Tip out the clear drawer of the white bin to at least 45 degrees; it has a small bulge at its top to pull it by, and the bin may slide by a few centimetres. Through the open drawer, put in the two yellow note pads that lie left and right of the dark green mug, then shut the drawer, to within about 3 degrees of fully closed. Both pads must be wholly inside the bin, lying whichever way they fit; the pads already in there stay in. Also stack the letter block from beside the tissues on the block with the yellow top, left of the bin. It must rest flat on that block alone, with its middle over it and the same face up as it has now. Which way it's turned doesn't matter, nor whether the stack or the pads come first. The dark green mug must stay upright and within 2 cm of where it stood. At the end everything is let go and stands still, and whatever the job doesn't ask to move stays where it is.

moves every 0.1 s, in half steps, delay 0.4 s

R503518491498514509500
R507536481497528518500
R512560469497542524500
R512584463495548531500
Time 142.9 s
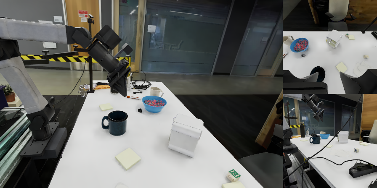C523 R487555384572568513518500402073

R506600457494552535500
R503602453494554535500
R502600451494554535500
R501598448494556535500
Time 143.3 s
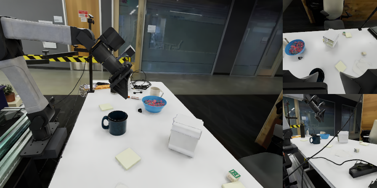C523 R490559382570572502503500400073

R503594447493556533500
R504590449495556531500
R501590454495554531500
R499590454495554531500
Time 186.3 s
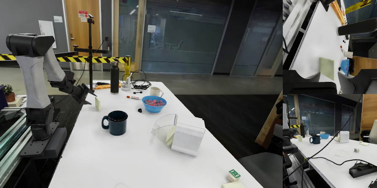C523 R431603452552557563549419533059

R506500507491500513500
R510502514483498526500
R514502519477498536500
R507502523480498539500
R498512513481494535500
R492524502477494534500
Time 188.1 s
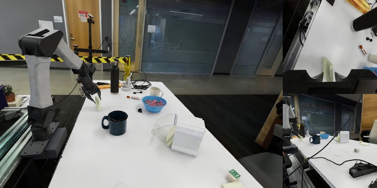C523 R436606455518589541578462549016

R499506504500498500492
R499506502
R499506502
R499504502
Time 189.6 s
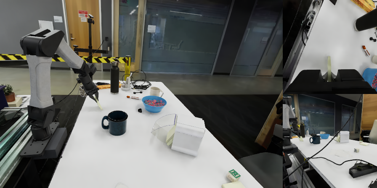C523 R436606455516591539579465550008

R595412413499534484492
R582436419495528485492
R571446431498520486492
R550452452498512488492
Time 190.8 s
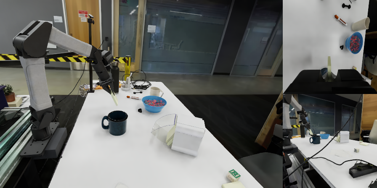C523 R467583432538589526589458515008

R567454465507512481492
R571458464504512480492
R579462458504514480492
R567466467503512482492
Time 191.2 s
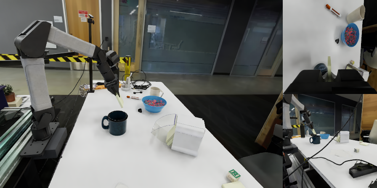C523 R476581425542588523589456507008

R570470469503512482492
R573474466501512483492
R584474458503514482492
R571472464501512483492
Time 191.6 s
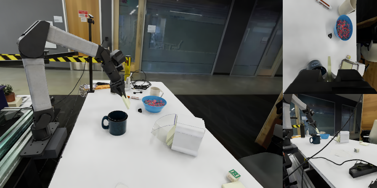C523 R487578416548586519587451498008

R569474467503512482492
R574476468503512482492
R585480462503514482492
R571480466501512483492
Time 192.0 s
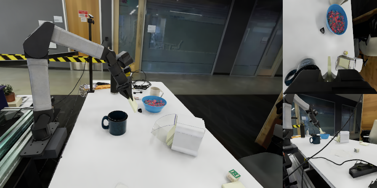C523 R497579409552584515586449490008

R568484469501512483492
R564486477501512483492
R567488478501514481492
R562486475501514481492
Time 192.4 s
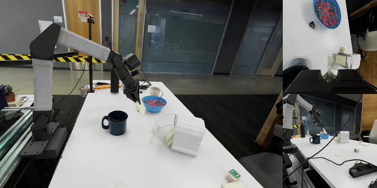C523 R507580403555583511583447483008

R544478479499512484492
R539476484499508484492
R536478489500504485492
R536482489500504485492
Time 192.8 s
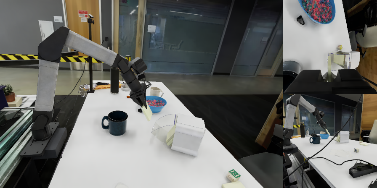C523 R513583401557582509581446479008

R533486486498504488492
R530486489498502488492
R529484491498500488492
R531482493498500488492
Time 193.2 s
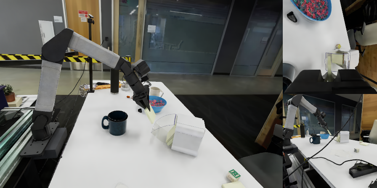C523 R517584398559581507579444476008

R529482493498500488492
R526478496501500489492
R520476498501498489492
R519472501501498489492
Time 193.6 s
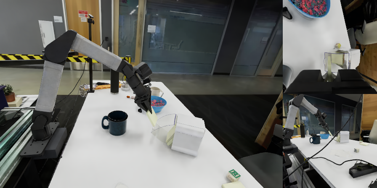C523 R519587397559581506579444476008

R517472501499498490492
R517472501499500490492
R515472500499500490492
R512478498499500490492
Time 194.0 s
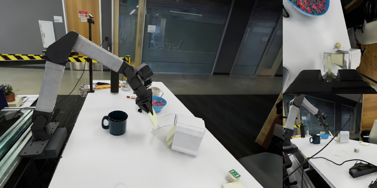C523 R520588396559581506579444476008

R508484498498500492492
R503488497
R501490496
R499492496
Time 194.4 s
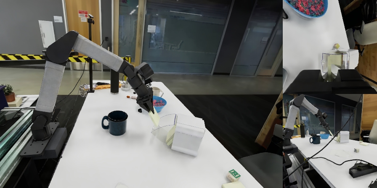C523 R522586397561579507578442476008

R498494499
R498494499
R496494499
R496494499
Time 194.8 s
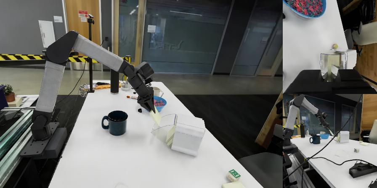C523 R523585397562578506577440477008

R496496501
R496496499
R496500499
R498504499
R496506499
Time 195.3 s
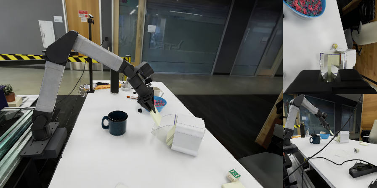C523 R523584396563577506576440476008

R498508499
R498506501
hold
hold
